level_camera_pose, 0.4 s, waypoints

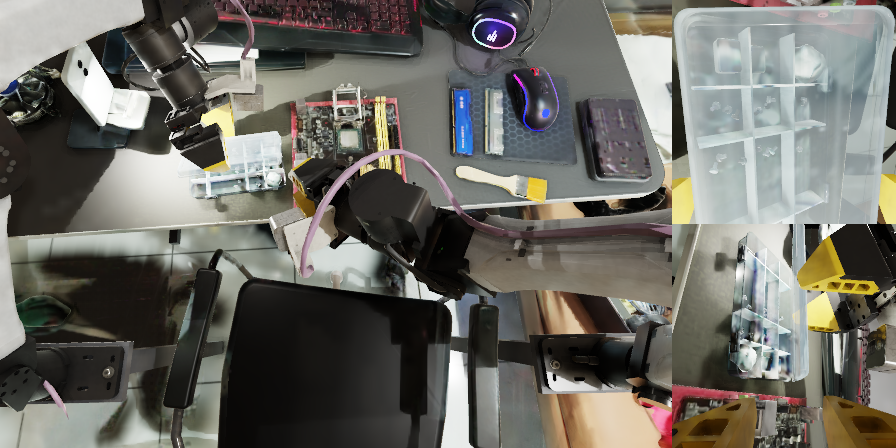R -49 470 194, -75 39 53, -10 -86 50, 34. L -171 504 273, 34 82 -46, 14 -52 -84, 92. Camera 559, 1 96 28, 100 -1 0
R488617299425539553490414550034 L457626318534582454514448416092

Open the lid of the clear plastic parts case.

R488617299424539553490414550034 L458626315534579449514442419087
